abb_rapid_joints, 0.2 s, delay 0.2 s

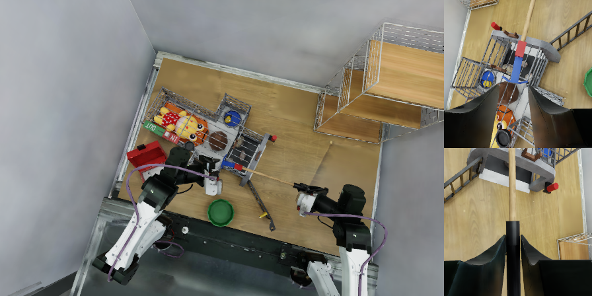R joints 7 65 62 -50 -44 -76, 270 -180 217, 35 74 -57, 90 -8 43, 18. L joints -18 65 68 -42 42 56, 269 129 269, 36 -81 -47, -90 -16 -41, 39. Camera 172 93 1117, 19 4 -98, 23 -97 0
T_ROB_R: MoveAbsJ [6.7,65.1,62.0,-50.0,-44.5,-75.5], vmax, fine, tool0;
T_ROB_R: g_MoveTo 18.1;
T_ROB_L: MoveAbsJ [-17.8,64.7,68.2,-42.4,41.5,56.3], vmax, fine, tool0;
T_ROB_L: g_MoveTo 39.2;

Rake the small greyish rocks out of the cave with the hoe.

T_ROB_R: MoveAbsJ [-6.9,56.7,58.6,-61.8,-46.1,-75.4], vmax, fine, tool0;
T_ROB_R: g_MoveTo 0.0;
T_ROB_L: MoveAbsJ [-28.4,61.7,63.0,-31.0,22.9,34.1], vmax, fine, tool0;
T_ROB_L: g_MoveTo 40.0;
